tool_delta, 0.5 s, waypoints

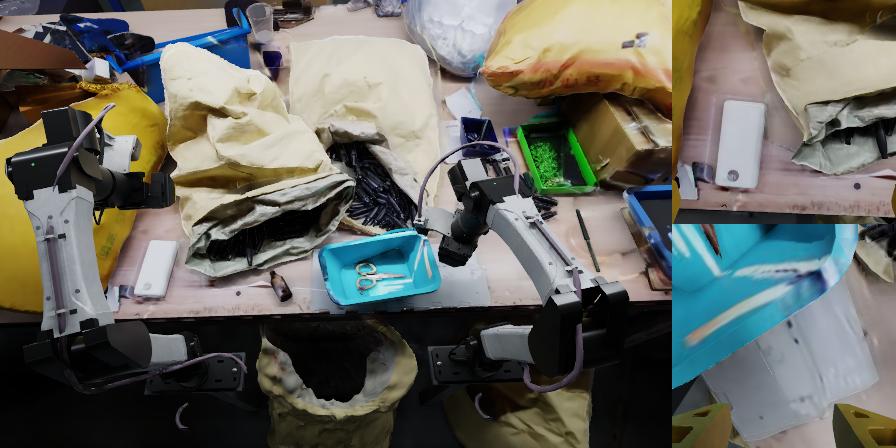R 237 791 394, -9 99 9, 38 -5 92, 44. L -385 622 423, -3 90 44, 100 0 6, 94. Camera 926, -2 87 50, 100 2 0

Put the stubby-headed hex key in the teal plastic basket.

R319570503499497569499
